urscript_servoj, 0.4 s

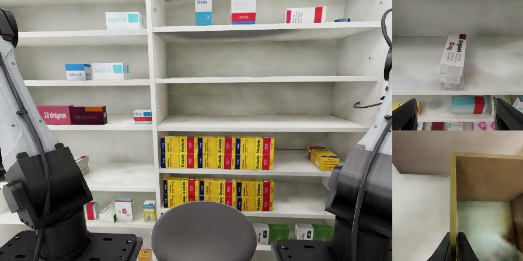R joints -46 142 125 -36 -25 -39, 478 -601 188, 68 -9 -73, -1 -99 11, 6. L joints 63 122 40 47 58 30, 303 489 117, 95 0 -30, 0 -100 1, 66. Camera -278 -8 368, 97 6 -24, 6 -100 -1
servoj([-0.8034, 2.4724, 2.1748, -0.6365, -0.4376, -0.6883]) # right
rq_move(239) # right
servoj([1.1002, 2.1254, 0.6978, 0.8130, 1.0163, 0.5239]) # left
rq_move(83) # left

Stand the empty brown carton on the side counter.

servoj([-0.8009, 2.4867, 2.1886, -0.6365, -0.4657, -0.6854]) # right
rq_move(245) # right
rq_move(80) # left
